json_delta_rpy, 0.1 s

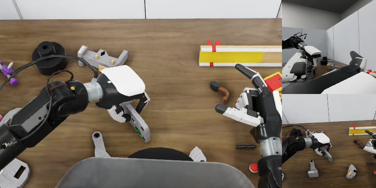R 445 -164 152, 44 80 40, 89 -46 -4, 105, tips -4 73 185, -4 199 180, -14 122 115, -33 124 111, -52 127 109. L 436 65 46, -21 -16 -97, 59 -81 1, 11, tips 9 128 176, 7 158 173, 17 123 114, 36 124 110, 55 127 108. Camera -5 -6 864, 52 5 -85, 0 -100 -6

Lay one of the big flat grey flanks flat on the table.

{"left": {"position": {"x": -1.1, "y": -0.9, "z": 12.5}, "rotation": {"roll": 0.6, "pitch": -0.4, "yaw": -0.1}, "grip": 0.00}}
